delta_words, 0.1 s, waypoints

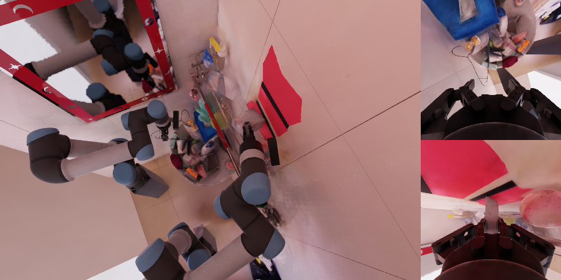R 137 797 266, 5 61 79, 27 75 -60, 25. L -230 1214 402, -2 100 0, 3 0 -100, 85. Camera 1527, 0 96 27, 100 0 0

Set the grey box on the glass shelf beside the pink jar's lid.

R down 17 near 1 tipaway 0 close 25 L right 0 open 1
